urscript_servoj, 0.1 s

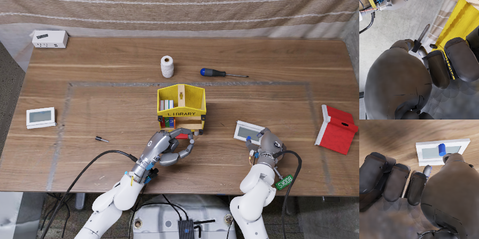R joints -75 -5 -15 -123 -80 -58 25, 485 -261 57, 44 21 -87, -45 89 -1, 30, tips -36 -146 233, -33 -182 233, -14 -149 134, 6 -152 126, 27 -156 120. L joints 64 29 27 -91 22 -40 19, 428 -19 188, 12 -99 -12, 96 8 26, 12, tips -37 155 228, -37 173 227, -9 137 133, 10 139 129, 36 142 125. Camera 108 25 1037, 43 -1 -90, -1 -100 0
servoj([-1.3048, -0.0830, -0.2540, -2.1484, -1.3943, -1.0039, 0.4434]) # right
rq_move(174) # right
set_thumb([-0.036, -0.146, 0.233]) # right
set_index([-0.033, -0.182, 0.233]) # right
set_middle([-0.014, -0.149, 0.134]) # right
set_ring([0.006, -0.152, 0.126]) # right
set_little([0.027, -0.156, 0.120]) # right
servoj([1.1099, 0.5096, 0.4793, -1.5819, 0.3794, -0.7047, 0.3313]) # left
rq_move(223) # left
set_thumb([-0.037, 0.155, 0.228]) # left
set_index([-0.037, 0.173, 0.227]) # left
set_middle([-0.009, 0.137, 0.133]) # left
set_ring([0.010, 0.139, 0.129]) # left
set_little([0.036, 0.142, 0.125]) # left

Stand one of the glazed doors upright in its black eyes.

servoj([-1.3039, -0.0830, -0.2540, -2.1484, -1.3943, -1.0039, 0.4439]) # right
rq_move(169) # right
servoj([1.2034, 0.5230, 0.4283, -1.7161, 0.2984, -0.5948, 0.3152]) # left
rq_move(255) # left
set_middle([-0.009, 0.137, 0.132]) # left
